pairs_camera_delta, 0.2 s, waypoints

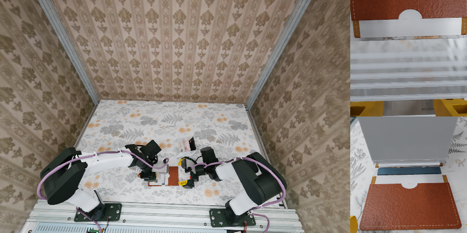R 28 297 805, -91 28 32, -1 -76 65, 92. L -107 297 805, 28 62 73, 0 76 -65, 42. Camera 837, 1 -65 -76

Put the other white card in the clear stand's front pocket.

R: position x=+0 y=+0 z=+1 rotation rx=+0.2 ry=+0.1 rz=-0.1 grip=+1 | L: position x=-1 y=+3 z=+0 rotation rx=-0.7 ry=-0.3 rz=+0.2 grip=-1
